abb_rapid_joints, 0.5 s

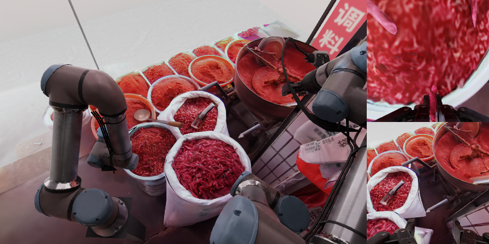R joints 54 -123 114 -100 -72 145, 396 -361 720, 43 6 -90, 6 -100 -4, 58. L joints 79 -43 145 -192 -94 -107, 346 394 147, -1 -5 -100, -99 -11 1, 12. Camera -133 48 1297, 55 0 -84, 3 -100 3
T_ROB_R: MoveAbsJ [54.1,-123.2,113.7,-100.4,-72.2,144.9], vmax, fine, tool0;
T_ROB_R: g_MoveTo 58.2;
T_ROB_L: MoveAbsJ [79.3,-43.2,145.1,-192.0,-93.6,-106.7], vmax, fine, tool0;
T_ROB_L: g_MoveTo 11.8;

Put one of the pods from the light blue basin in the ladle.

T_ROB_R: g_MoveTo 57.9;
T_ROB_L: MoveAbsJ [79.7,-55.7,147.1,-181.5,-93.6,-106.2], vmax, fine, tool0;
T_ROB_L: g_MoveTo 11.2;
